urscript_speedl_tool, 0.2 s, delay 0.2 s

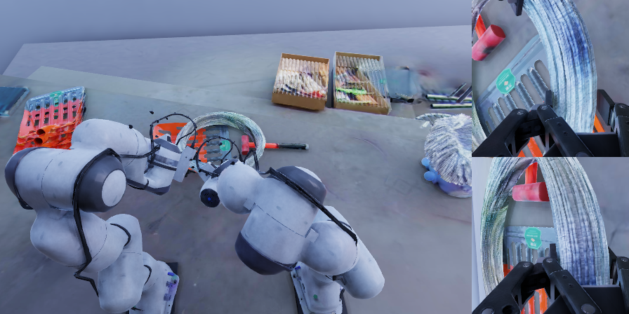R -48 1001 614, 15 66 73, 5 74 -68, 49. L -195 977 620, 48 82 30, -43 52 -73, 51. Camera 1093, -2 83 56, 100 2 0

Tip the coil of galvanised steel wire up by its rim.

speedl(in_tool([0.001, -0.005, -0.002, 0.00, 0.00, 0.00]), a=5) # right
rq_move(228) # right
speedl(in_tool([-0.001, 0.002, 0.001, 0.00, 0.00, 0.00]), a=5) # left
rq_move(225) # left
